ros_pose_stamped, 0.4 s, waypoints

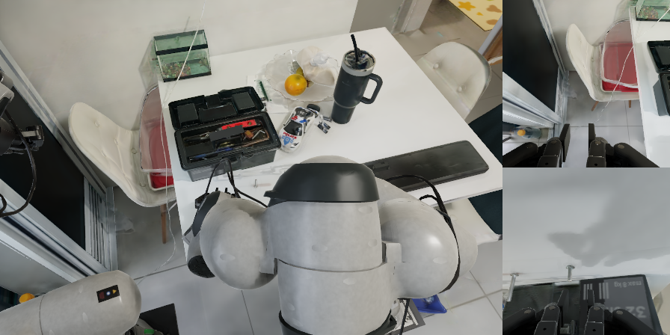R 339 -20 50, 79 -26 -56, 32 95 2, 25. L 352 355 400, 50 -1 -86, -2 -100 0, 24. Camera -170 38 934, 53 -16 -83, -29 -96 0
right_pose: {position: {x: 0.3389, y: -0.0196, z: 0.0499}, orientation: {x: 0.151, y: 0.870, z: -0.066, w: 0.464}}
right_gripper: {position: 0.0250}
left_pose: {position: {x: 0.3520, y: 0.3547, z: 0.3996}, orientation: {x: 0.965, y: -0.009, z: 0.261, w: 0.004}}
left_gripper: {position: 0.0244}

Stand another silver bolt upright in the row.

right_pose: {position: {x: 0.3208, y: -0.0656, z: 0.1190}, orientation: {x: 0.373, y: 0.865, z: -0.132, w: 0.309}}
right_gripper: {position: 0.0249}
left_gripper: {position: 0.0254}
